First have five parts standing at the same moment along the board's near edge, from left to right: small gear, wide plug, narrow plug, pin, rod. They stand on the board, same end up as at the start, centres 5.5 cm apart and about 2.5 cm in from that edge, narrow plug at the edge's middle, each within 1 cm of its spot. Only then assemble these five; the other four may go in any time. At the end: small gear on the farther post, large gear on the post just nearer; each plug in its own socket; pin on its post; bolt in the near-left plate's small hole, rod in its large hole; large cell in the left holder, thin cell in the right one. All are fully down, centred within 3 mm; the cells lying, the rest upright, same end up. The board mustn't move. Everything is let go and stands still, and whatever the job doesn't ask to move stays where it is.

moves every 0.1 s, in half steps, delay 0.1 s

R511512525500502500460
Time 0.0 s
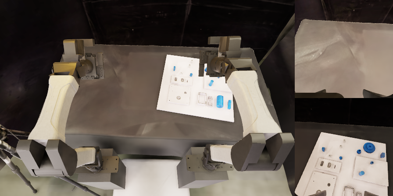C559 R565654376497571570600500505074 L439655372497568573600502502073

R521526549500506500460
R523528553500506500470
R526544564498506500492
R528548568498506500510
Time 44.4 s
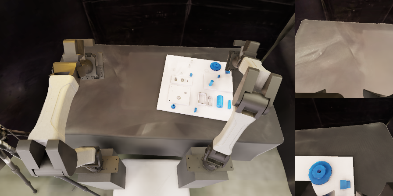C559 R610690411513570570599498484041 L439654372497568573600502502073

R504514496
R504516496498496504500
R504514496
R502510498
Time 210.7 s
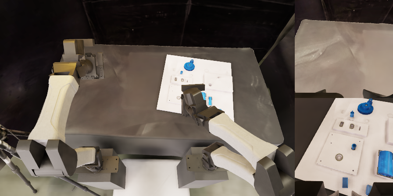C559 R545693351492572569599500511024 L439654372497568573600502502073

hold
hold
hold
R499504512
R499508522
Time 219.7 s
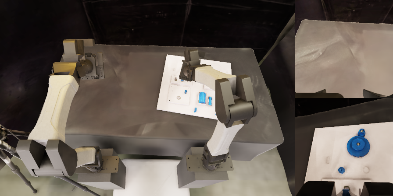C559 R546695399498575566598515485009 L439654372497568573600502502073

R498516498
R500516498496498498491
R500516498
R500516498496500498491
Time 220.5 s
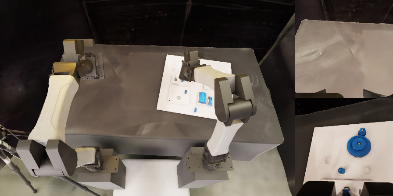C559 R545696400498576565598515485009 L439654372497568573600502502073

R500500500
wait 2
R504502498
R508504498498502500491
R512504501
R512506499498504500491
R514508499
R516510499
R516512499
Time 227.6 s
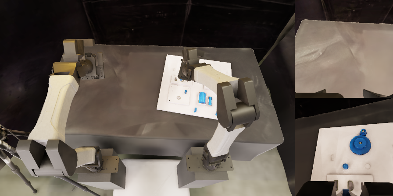C559 R544691397499575566598515485009 L439654372497568573600502502073

R515510515
R513512513
R509514511
R510514509
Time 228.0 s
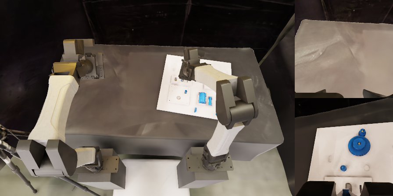C559 R545693398499576565598515485009 L439654372497568573600502502073

R510514507
R510514503
R512514499
R512514497
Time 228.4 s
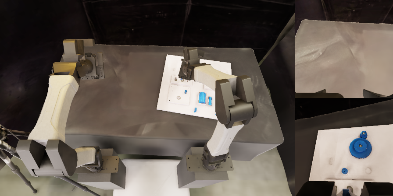C559 R544693400498574567598516485009 L439654372497568573600502502073

R512516495
R510516493
R506514492
R502508494
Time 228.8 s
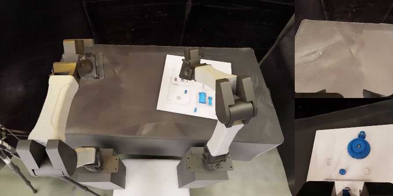C559 R546694400499575566598515485009 L439654372497568573600502502073

R500504496
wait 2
R500506498
R500512498496500500491
R500510498
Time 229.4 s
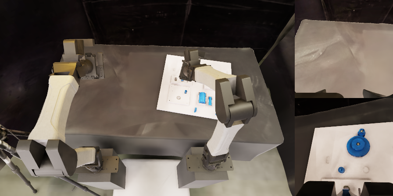C559 R546695399499576565598515485009 L439654372497568573600502502073

R500510500
R500506500
R500508498498500498491
R502512498
R502514498496500498491
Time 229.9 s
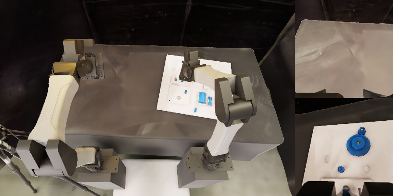C559 R546696399499576565598514485009 L439654372497568573600502502073

R502518496
R500500500500500500491
hold
hold
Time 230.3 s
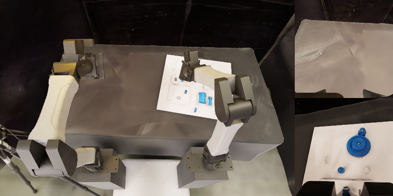C559 R546696399499576565598514486009 L439654372497568573600502502073

hold
R504502500
R506504500
R510504501498502500491
R510506501
R508508500
R508510498498504498491
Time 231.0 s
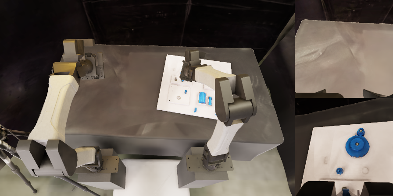C559 R546696400498576565598515485009 L439654372497568573600502502073

R508512498
R508512496496502498491
R506512496498502494491
R504514496499502490491
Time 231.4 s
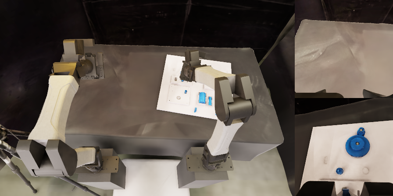C559 R546697400498576565598515485009 L439654372497568573600502502073

R502514496503502484491
R500512496505504476491
R498510496508504472491
R496506496510504470491
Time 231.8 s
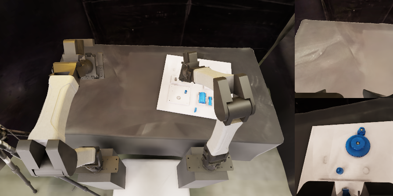C559 R546698400502575566598511485009 L439654372497568573600502502073

R498504496507502478491
R500502496505502486491
R500502496500502492491
R500502496
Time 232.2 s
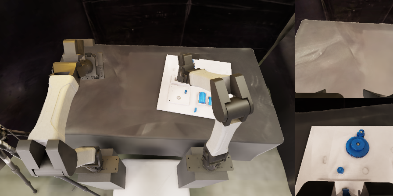C559 R546698400509572569599502485009 L439654372497568573600502502073

R500502496
R500502496
R498502496
R500502496
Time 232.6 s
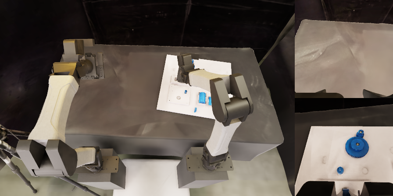C559 R546698400510571569599501485009 L439654372497568573600502502073

R500502496
R500502496
R500502496
R500504498
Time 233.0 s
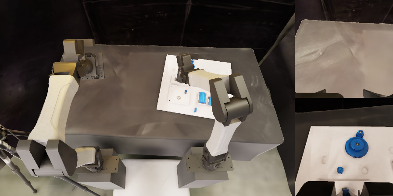C559 R546698399511571569599500484009 L439654372497568573600502502073

R500502498
R500502498
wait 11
R500502498500498502517
R500502498500498502517
R500502498500498500516
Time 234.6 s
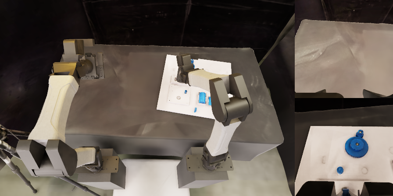C559 R546699399511572568599500485026 L439654372497568573600502502073

hold
hold
hold
hold
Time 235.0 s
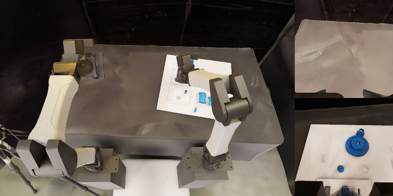C559 R546699399511572568599500485025 L439654372497568573600502502073

hold
R500486502
R500474502
R500456502
R502438502
R505418478
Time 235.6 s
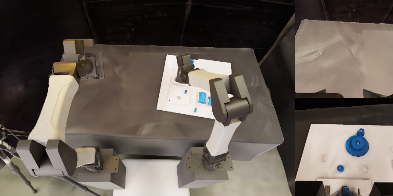C559 R546699398511573568599499486025 L439654372497568573600502502073

R508396458508502504500
R509388444512502505500
R512400433512502505500
R512424425506502502500
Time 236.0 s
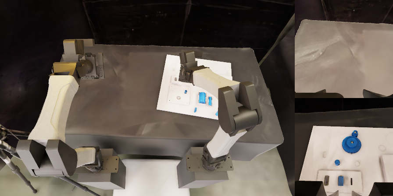C559 R548687392510573568599499486025 L439654372497568573600502502073

R509454442
R511460441
R514458435504506502500
R517452419504506502500
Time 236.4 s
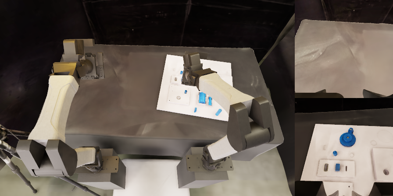C559 R549681382510573567599499487025 L439654372497568573600502502073

R513452443508506502500
R515460443508506502500
R520474435506508502500
R523480415504508500500
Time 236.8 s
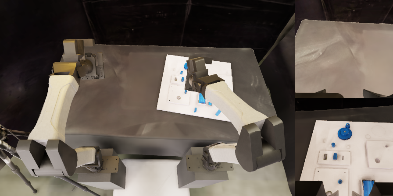C559 R551677371509573568599500487025 L439654372497568573600502502073

R517476439506508500500
R517488445508508500500
R521510443506508500500
R524526427506508500500
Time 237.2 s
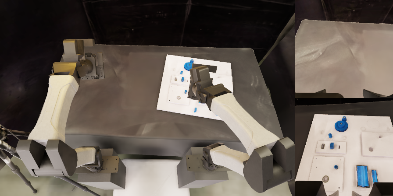C559 R553677360509573567599499487025 L439654372497568573600502502073

R519510451506508502500
R511512475510508503500
R508518492510508503500
R508530492512506503500
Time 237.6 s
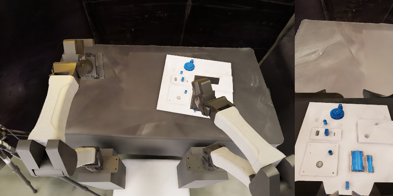C559 R556683350510575565599498487025 L439654372497568573600502502073

R504520500514506505500
R499504512520506507500
R495492522522506507500
R495486524522506507500
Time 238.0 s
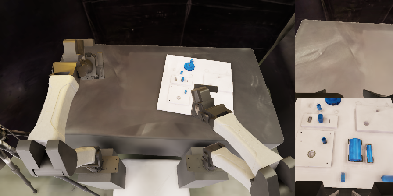C559 R558692346511577562599496487025 L439654372497568573600502502073

R495486526520506507500
R495486526520506507500
R495488526520506505500
R495490524518506505500
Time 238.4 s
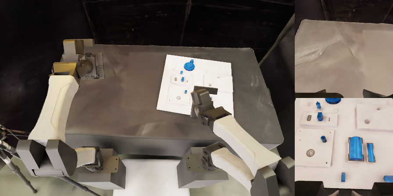C559 R558695345511577563599497487025 L439654372497568573600502502073

R495488526518506505500
R495482526518506505500
R495478526518506505500
R497478524516506505500
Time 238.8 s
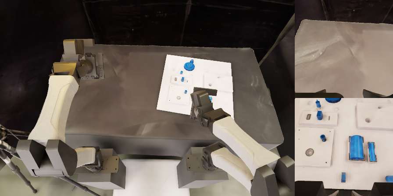C559 R558696346511576564599497487025 L439654372497568573600502502073

R497478522516506505500
R497478520514506505500
R497480518512506505500
R497484514510504503500
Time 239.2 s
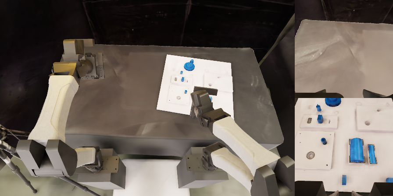C559 R558695347511574566599499485025 L439654372497568573600502502073

R497488510508502502500
R498490506
R500494502
hold
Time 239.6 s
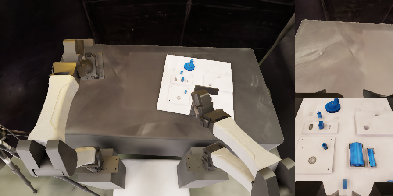C559 R557693349511571569599501484025 L439654372497568573600502502073

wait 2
R503506510
R505508520
R505512526498500500500
R503510522
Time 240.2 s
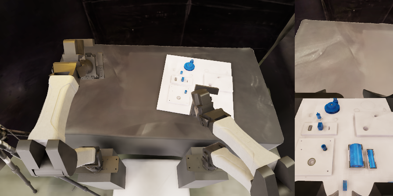C559 R558694350512571569598500483025 L439654372497568573600502502073

R497508518
R495510516
R495514514
R497522510
